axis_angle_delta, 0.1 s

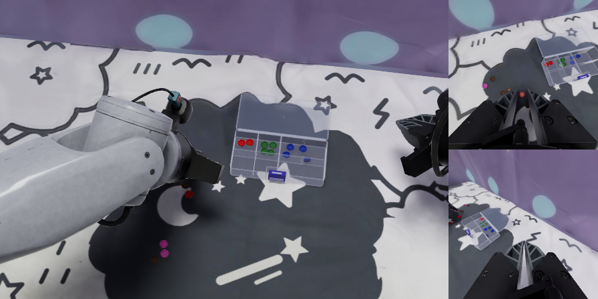R 574 -265 73, 62 48 -62, 61 -79 0, 0. L 523 28 28, 45 -15 -88, -31 -95 0, 18. Camera 89 -54 842, 49 3 -87, 6 -100 0

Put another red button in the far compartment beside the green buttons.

right position: 0.0 0.0 0.0
left position: -0.3 0.3 -0.3; rotation: 0.49 0.71 -0.51 0.4; gripper: 1.9
